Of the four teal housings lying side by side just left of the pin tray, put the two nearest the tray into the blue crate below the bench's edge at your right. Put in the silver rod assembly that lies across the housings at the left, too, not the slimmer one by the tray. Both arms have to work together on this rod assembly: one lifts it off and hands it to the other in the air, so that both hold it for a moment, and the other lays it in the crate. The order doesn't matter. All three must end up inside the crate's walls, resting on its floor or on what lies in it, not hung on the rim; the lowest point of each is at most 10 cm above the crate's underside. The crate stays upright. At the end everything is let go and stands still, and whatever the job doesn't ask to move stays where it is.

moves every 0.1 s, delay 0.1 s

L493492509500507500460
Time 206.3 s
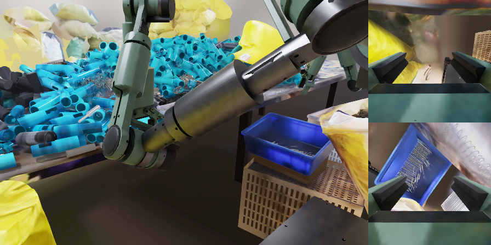C521 R644575557482596522522482596077e699559539 L470574406499600500574501567076e470549361

L485483519501515501460
L482479523502517501466e474465500
L482479522501516501485e474462498
L481479521501516501500
L482479523501517501505
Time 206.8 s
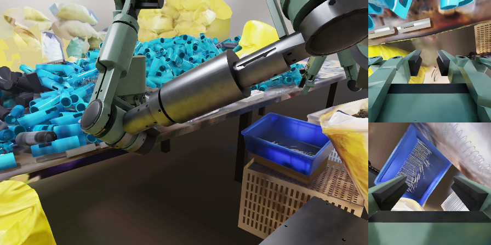C521 R644575557482596522522482596077e699559539 L461566416498600501590501543032e462537363

L482479523501517501500
L482478522501516501500e488469508
L483479522501516501500e489470508
L482479522501516501500
L483479523501516501500
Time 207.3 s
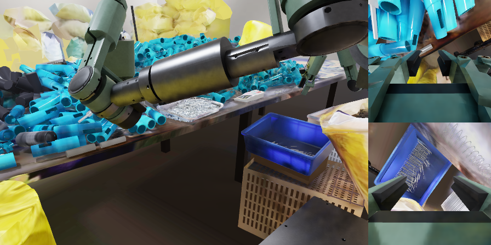C521 R644575557482596522522482596077e699559539 L452557428498600503599502513033e457523369

L483478523502517501500
L483478523502517501500
L483479522501516501500
L491486513501509501500
L498494504
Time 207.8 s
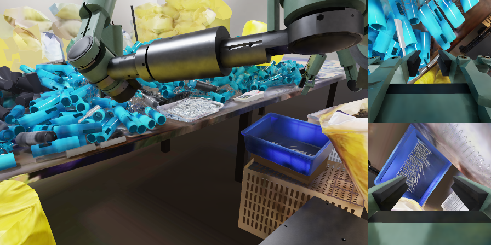C521 R644575557482596522522482596077e699559539 L444548439497600506599503486033e456513375

hold
L501498500
L501498500
L501498500
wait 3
L498501503e501498503
L493505512500500499500e502496507
L487510521500500498500e504493513
L481513527e506491517
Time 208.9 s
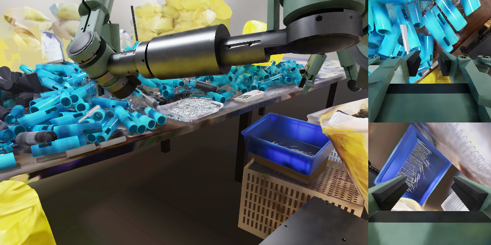C521 R644575557482596522522482596077e699559539 L441550443499600506599502486033e456510378

L477515528e507489519
L474516526e507489519
L474515521500500501500e507489518
L478511514e506491514
L486506508500500501500e504495509
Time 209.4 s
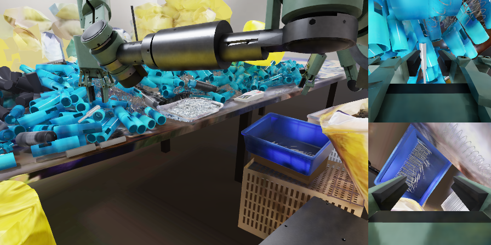C521 R644575557482596522522482596077e699559539 L428558454499600506599502486033e459506386

L494502503e502498504
hold
hold
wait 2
L500505503
L500511506
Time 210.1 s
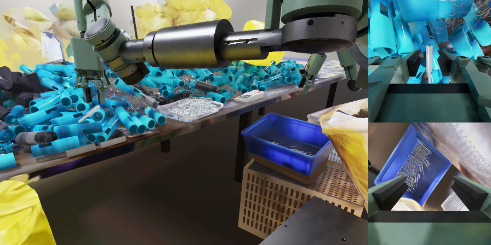C521 R644575557482596522522482596077e699559539 L426559456498600506599503486033e460505388

L501513507
L501513506
L501510504
L500505501500499500467
L500501500500499500467
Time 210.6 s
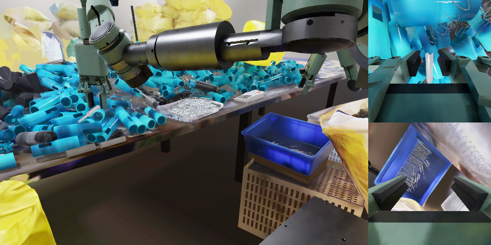C521 R644575557482596522522482596077e699559539 L427564458498600506599503486024e462506390

L500500500500500500476
L500500500500500500490
L500500500500500500490
L500500500500500500490
L501477498
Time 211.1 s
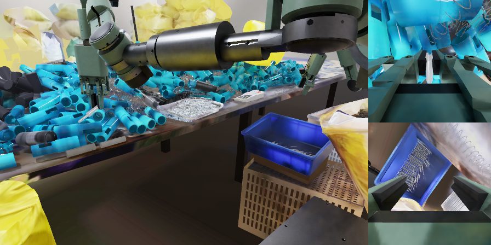C521 R644575557482596522522482596077e699559539 L427564458498600506599503486010e462504390

L503454497
L505443499
L508444499
L519450506500492500490
L530456513500484500490
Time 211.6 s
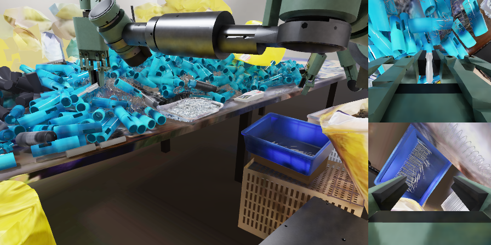C521 R644575557482596522522482596077e699559539 L431539457498600505600503492010e463494394

L539461515500483501490
L543463514500483501490
L525479508500491500490
L507494503
hold
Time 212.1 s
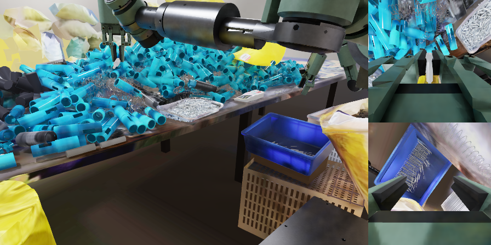C521 R644575557482596522522482596077e699559539 L446525464496600505599503514010e468487402

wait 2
L503501505501500500490e501501501
L513503519503501500490e504501505
L528506537506501499490e509500510
L545509555508501498490e515499516
L563513566509502497490e520499521
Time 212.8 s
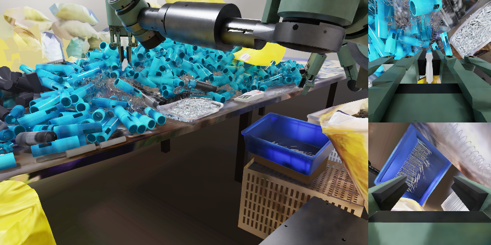C521 R644575557482596522522482596077e699559539 L456528477497599512599501514010e472487406

L581516572510502494490e525500524
L598518573511501491490e528501526
L614520569510500488490e532501526
L627523560508500485490e535500527
L636525548505499483490e538501526
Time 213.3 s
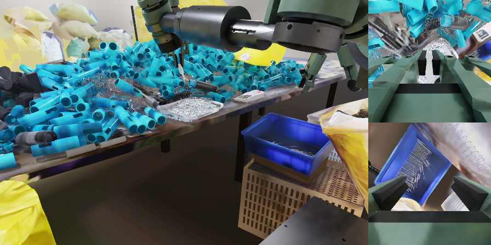C521 R644575557482596522522482596077e699559539 L509538514515594530597480514010e486487418

L638525535502497481490e540501525
L637525522500496480490e539502522
L629525510498495480490e538503519
L618524501496495481490e537504516
L603521495494494483490e535503514
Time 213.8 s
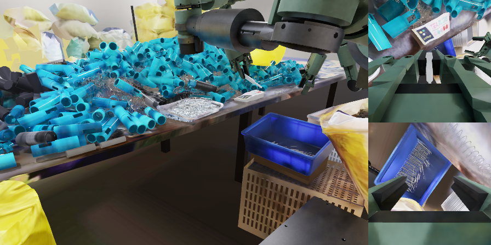C521 R644575557482596522522482596077e699559539 L578551525544584532582448523010e505488429

L586519492493494486490e531502511
L568516491494495488490e525502508
L548511492495496491490e517502505
L527506494497497495490e510501503
L510502498e503500501
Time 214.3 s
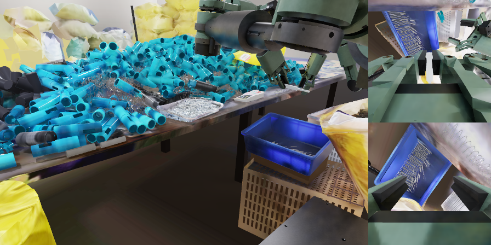C521 R644575557482596522522482596077e699559539 L610558521557577529568436535010e518490433

L502500500
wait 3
R499500501e501499501
R496499502501499502500e506498502
R492499502502498503500e512496504
R488498503502497505500e517493507
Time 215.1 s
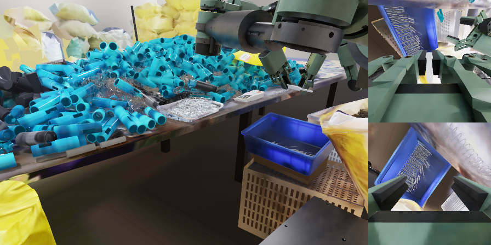C521 R642575557479595523522482596077e702558540 L611558521557577529568436535010e518490433

R485498501502496506500e523490508
R483498497500495507500e527487510
R481498491498495508500e531485510
R481499484496495509500e535482510
R483500476493495509500e538479510
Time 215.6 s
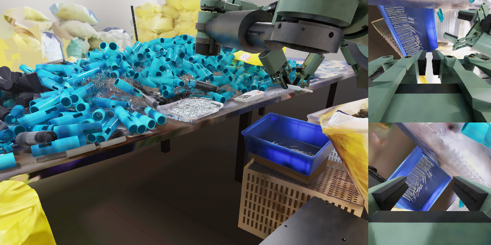C521 R632573553464591519516486598077e716551545 L611558521557577529568436535010e518490433

R486500467489497509500e540476509
R489499460485498509500e541473508
R493498455481500508500e542470506
R497495452478503507500e540467505
R500491453476506506500e539465504
